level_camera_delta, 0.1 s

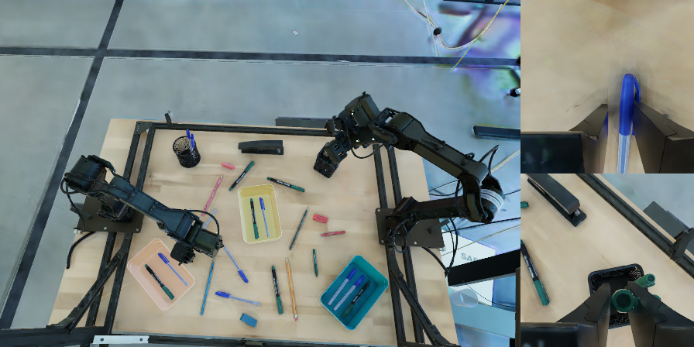R 255 827 504, -32 85 41, 76 -3 65, 11. L -197 1026 241, 4 99 13, -88 -3 47, 16. Camera 1039, 1 91 42, 100 -1 0

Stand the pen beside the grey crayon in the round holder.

R498515497502500498489 L499501501500500501484
